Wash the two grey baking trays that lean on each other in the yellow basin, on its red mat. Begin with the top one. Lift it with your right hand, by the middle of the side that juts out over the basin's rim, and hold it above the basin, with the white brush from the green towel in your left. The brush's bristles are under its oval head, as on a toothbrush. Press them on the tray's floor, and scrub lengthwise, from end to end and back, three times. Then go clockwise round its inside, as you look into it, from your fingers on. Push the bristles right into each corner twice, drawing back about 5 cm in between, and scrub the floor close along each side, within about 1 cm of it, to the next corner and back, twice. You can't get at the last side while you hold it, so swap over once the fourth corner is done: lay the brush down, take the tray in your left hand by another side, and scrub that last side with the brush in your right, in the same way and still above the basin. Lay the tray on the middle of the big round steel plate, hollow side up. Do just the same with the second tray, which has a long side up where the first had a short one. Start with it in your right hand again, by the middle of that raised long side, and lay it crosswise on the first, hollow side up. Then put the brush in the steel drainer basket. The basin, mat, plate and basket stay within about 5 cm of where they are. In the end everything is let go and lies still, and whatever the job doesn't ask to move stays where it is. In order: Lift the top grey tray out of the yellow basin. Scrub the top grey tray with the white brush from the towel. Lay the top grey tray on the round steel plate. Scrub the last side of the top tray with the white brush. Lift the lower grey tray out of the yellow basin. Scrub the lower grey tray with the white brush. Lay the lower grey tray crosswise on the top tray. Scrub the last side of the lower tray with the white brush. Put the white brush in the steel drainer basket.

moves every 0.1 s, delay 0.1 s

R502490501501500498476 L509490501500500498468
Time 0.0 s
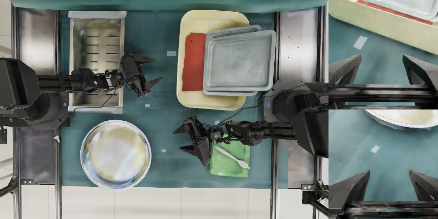C591 R509705216416546471460483590061 L493701285585543530535495407060

R505481502503500495476 L518480502500501497468
R511467514505503490487 L526472500498502501480
R517461525507506486500 L530467499495503506500
R524460539507510484500 L523465490492505513500
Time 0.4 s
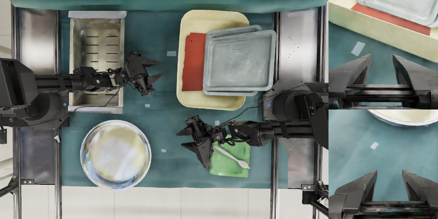C591 R512700218421556475459483590038 L498698285584547528535493407029

R529462547507512483500 L515465483491506518500
R533468554505515483500 L502467473490508522500
R535472558503518483500 L494470466490510525500
R540475562498523482500 L494471462491512524500
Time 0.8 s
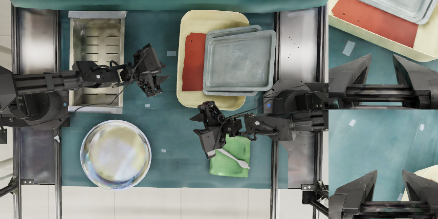C591 R523688235432573491470483594038 L500690279570570516531489406029

R544476564494527481500 L496473462492514523500
R547475562487531483500 L510472458493516517500
R549474559481534484500 L521472454494518512500
R549474549477534488500 L535479450495519506500
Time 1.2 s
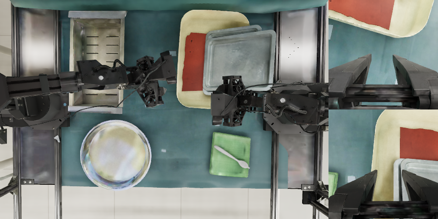C591 R541682257451587504502497600038 L499684267549587498520486403029

R547472542474534491500 L543483448496520503500
R543473534474531496500 L550487447496520498500
R540474529475529499500 L553488448497519495500
R537474524477527503500 L555489449498518492500
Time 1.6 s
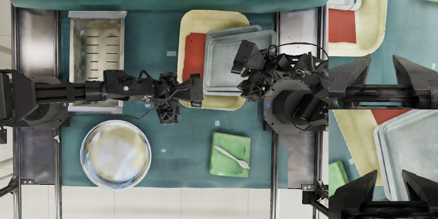C591 R560675272462592494543524587038 L513681250543589483498482402029

R535474521479525505500 L556489448498518490500
R534477519481524507500 L556490447499517487500
R534480517482524508500 L556490446499516485500
R533482515484524510500 L555490446499516483500
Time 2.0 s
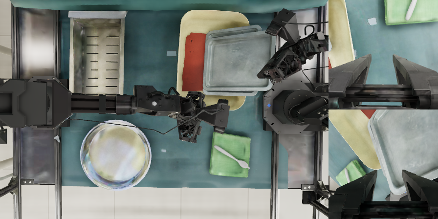C591 R574669279454587485567545559038 L532682234547584472477481404029

R533484515485524511500 L554489446499515482500
R534490513486526513500 L553489444500514479500
R536496512486528513500 L553490442500513477500
R531507511489529513500 L551496444499511475500
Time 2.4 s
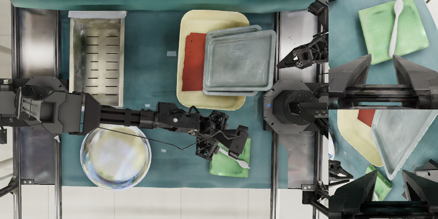C591 R587665284439579489575561526038 L550684218556574464458487410029

R525516510491528513500 L547504449499510475500
R508523506495519510500 L532511464499506482500
R495525504498511506500 L518515475499503489500
R490516502500503504500 L509502486499502493500
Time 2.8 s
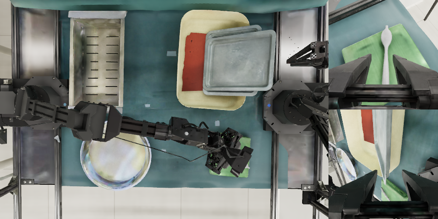C591 R595671286429571504571571496038 L562694203566562458448497415029

R493506501 L506488491499501494500
R496500501500498502500 L505479493498501495500
R497499500500497502500 L504478493499501495500
R496499500500497502500 L503478494499501495500
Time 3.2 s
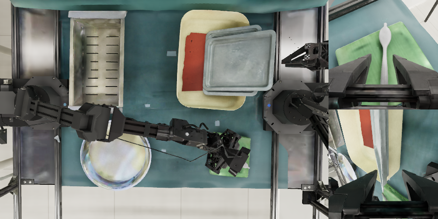C591 R594674287429570506570571494038 L564698202567560457448498415029

R496498500500497502500 L503478494499501496500
R497498500 L502479494499501497500
R499498501 L502481495500501497500
R500498501 L501486496
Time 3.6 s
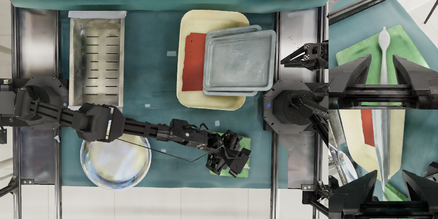C591 R593674286428569504569572495038 L564696201568559457447498415029

R500499502 L501487498
R500498502 L501490500
R501499502 L501493501
L501498502
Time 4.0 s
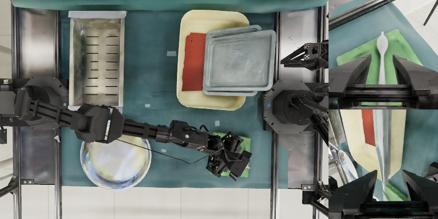C591 R593674287427569504568573495038 L564693200569558456447499415029

hold
hold
hold
hold
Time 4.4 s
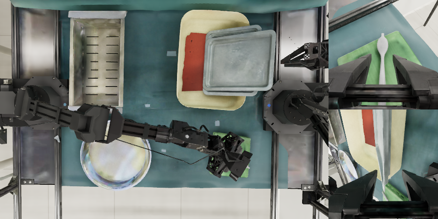C591 R593674287427569504569573496038 L564693200569558456447499415029

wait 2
R492506501 L499517501
R484512503501500500500 L498533502501500502500
R476519501 L498541502500500502500
R472522497 L498546501
R476519496 L498543502
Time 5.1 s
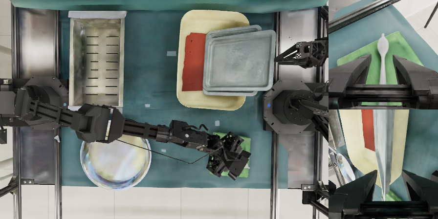C591 R588678289428569506569572498038 L565695200570556456446500416029

R481516495498500501500 L498537502500500503500
R489510496 L498528502
R495506496 L498523502
R498504495 L497521503
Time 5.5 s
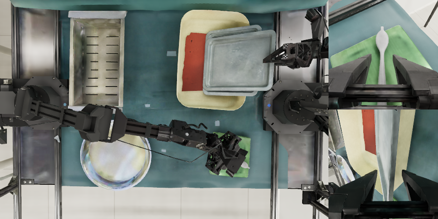C591 R583681289427568505568573498038 L565700200570555455446500416029

R499504494 L497521503
R499504495 L497522503501499503500
R499503495 L497522503501499503500
R499503496 L497519503
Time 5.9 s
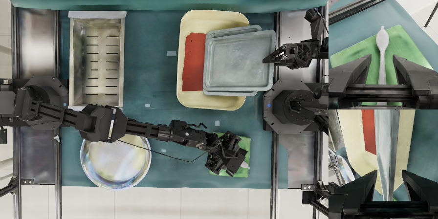C591 R582682289427568505568573497038 L565702200570555455447500416029

R499502497 L497512502
L499506502
L500502501
hold
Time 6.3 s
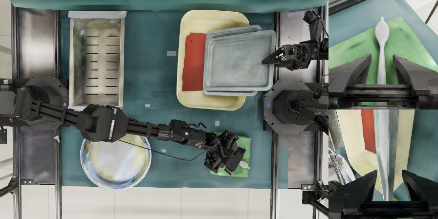C591 R582683288427568504568573496038 L564705200569557456447499415029

hold
hold
hold
R500500500500500500462 L500499501500500500470
R500500500500500500462 L500499501500500500470
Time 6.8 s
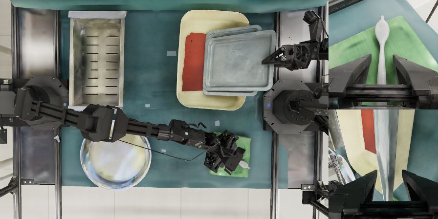C591 R582683288427568504568573496031 L564706200569557456447499415023

R500500500500500500476 L500498500500500500483
R500500500500500500491 L500499500500500500494
R500500500500500500491 L500500500500500500494
R500500500500500500491 L500499500500500500494
R499491501501500501491 L502483500500500498494
R498483502502500502491 L503467500499500497494
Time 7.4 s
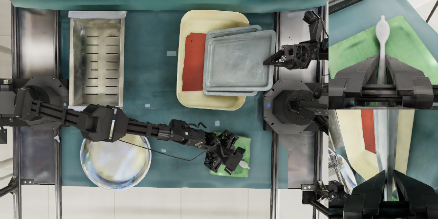C591 R582682288427568504568573496009 L564706200569558456447499415006

R496465502501499507491 L499454503502499499494
R495450503501500511491 L496444506504498500494
R491435503501496515491 L491433518511494499494
R489426503503491516491 L486431527517491499494
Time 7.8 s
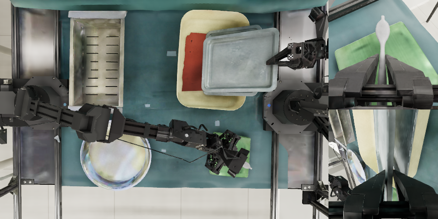C591 R580672287422562502562578496009 L563697203569561460449500414006

R483428502504481509491 L481432536522487498494
R480434501505474502491 L478435542525485496494
R473444500507466492491 L474438543526484494494
R470450499509463486491 L472440543526484492494
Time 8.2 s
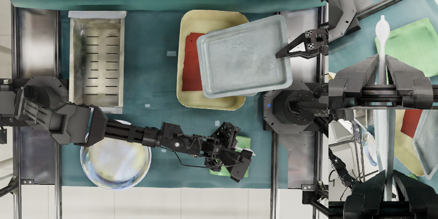C591 R575649287419556485555583512009 L558678218573568489466521408006

R466455500514463481491 L470442546526484489494
R463458500518465479491 L470441547526484487494
R459460501523469479491 L469441548527485484494
R457461501527472480491 L468441547527485482494
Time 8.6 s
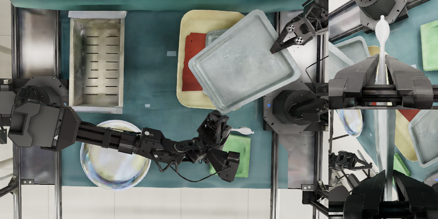C591 R563635287448577464560564548009 L548661236578557525491549413006

R455462500530477482491 L467438545526487479494
R454462500532481484491 L466439544526488478494
R458464501531488489491 L466439546526490475494
R464466501529494494491 L466440550526491472494
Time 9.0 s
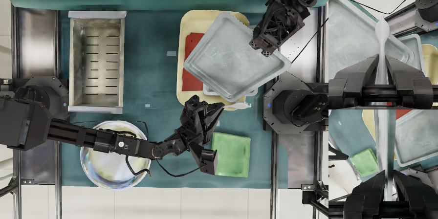C591 R547625286478596481553528580009 L537642253582526551521570431006

R477475503521498498491 L477450551524495474494
R487482504514500500491 L487461550522499477494
R495489504507501501491 L499479542516501487494
R500493504503501501491 L507492534510501494494
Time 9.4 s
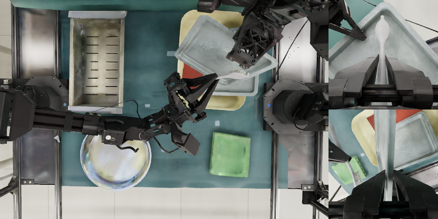C591 R539619286486599500549508587010 L530626270581488558546573450006

R501493502 L507499518505501499494
R501493502502501502491 L506503505
R502491502503501503491 L505503498
R501491502503501503491 L504503497
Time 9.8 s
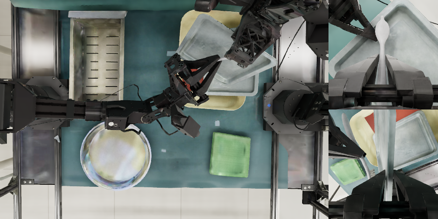C591 R538620287487599500550507587010 L531624278580483557548575454006

R501491502503501503491 L504503496
R501491502502501503491 L504503496
R501492501502501503491 L503501497
R502494501 L501500497
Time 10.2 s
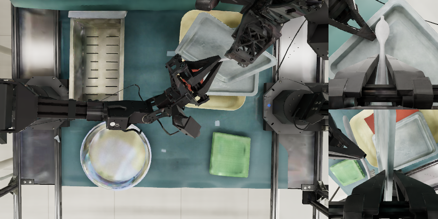C591 R538619287486599501550506586010 L532625278580483557548575455006

R502495500 L501500497
R502496500 L501501498
R501498500
hold
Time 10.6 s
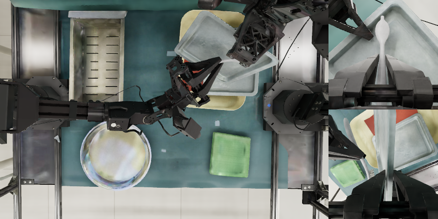C591 R539618287485599502550506586010 L532625277581483557548575455006

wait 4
L501501504500500499494
L502502509
L506503515
L509505521
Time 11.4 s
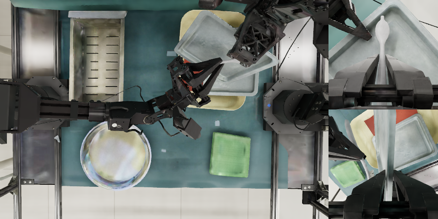C591 R539618287484599502550506586010 L533626277581482556548575454006

L506501521501499500494
L501497517502499501494
L493500510503500503494
L488505505504500505494
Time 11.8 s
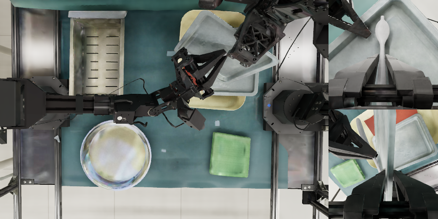C591 R539618287484599502550506586010 L535627282581482555548576455006

L478523506506499512494
L472536507508499517494
L467548508510500522494
L466555508511501525494
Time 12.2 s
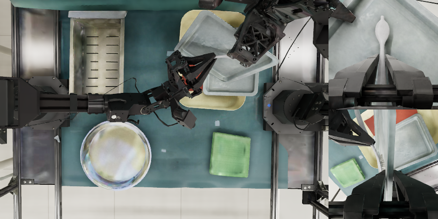C591 R539618287484599502550506586010 L530637282584490554535586461006

L466555508511502525494
L468553508511502524494
L474544506507501520494
L480535505504500515494
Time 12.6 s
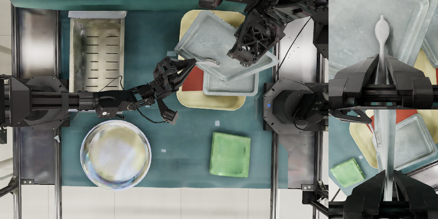C591 R539618287484599502550506586010 L520656283586508550506596474006

L491511505500498504494
L501490504498498496494
L510472504494496488494
L517460503491495482494
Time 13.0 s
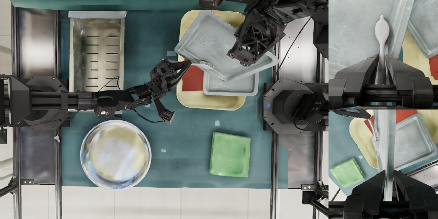C591 R539618287484599503551506586010 L519660283585512551502597474006

L522449502489494477494
L525443502488494475494
L527443502489495476494
L527445502489496477494
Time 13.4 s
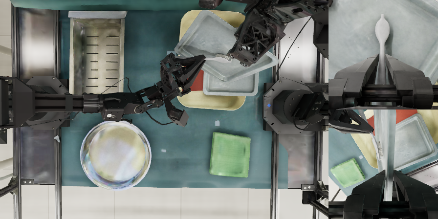C591 R539618287484599502550506586010 L527642283583495555529588463006

L522455503492498484494
L517464503495500489494
L503485503498499497494
L491502502500498502494
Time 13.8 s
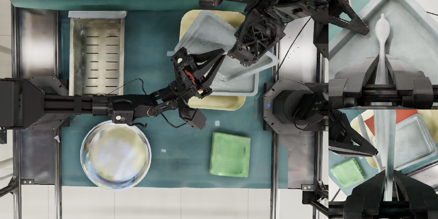C591 R539618287484599502550506586010 L535627283580485558546578457006

L480524503504498510494
L472539505507499517494
L467549505510501522494
L466553505511502524494
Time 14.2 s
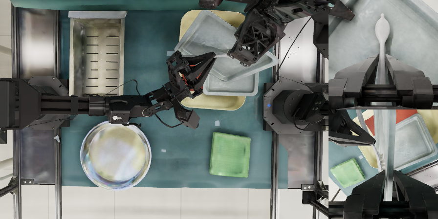C591 R539618287484599502551506586010 L530637282581493558534586462006

L467554507511501525494
L469552507511501524494
L475545506507501519494
L480539505504500515494
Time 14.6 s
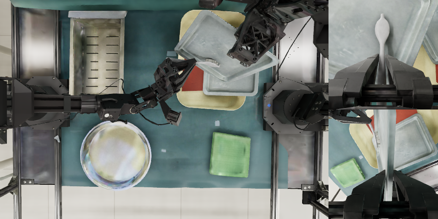C591 R539618287484599502551506586010 L520657283583510555507596474006

L492512504500499505494
L501489503498498496494
L511472503494497488494
L517460503491495482494
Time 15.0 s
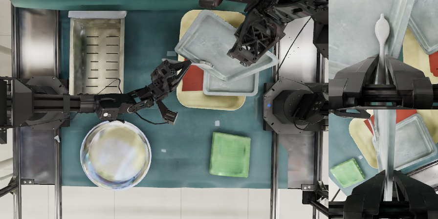C591 R539618287485599503551506586010 L519660283582513555503597474006

L522449502489495478494
L525443501489494476494
L527443502489495476494
L527445502489495477494
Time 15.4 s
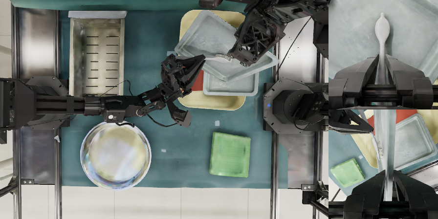C591 R539618287484599502551506586010 L527642283580498560529588463006

L522455502492498484494
L517463503495501489494
L503485503498500496494
L491502502500499501494
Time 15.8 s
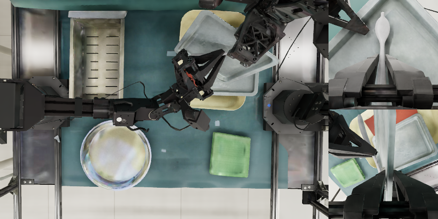C591 R539618287484599502550506586010 L535627282578489561545578457006

L480525505504498510494
L473539505507499517494
L468547506510500522494
L466552505511501525494
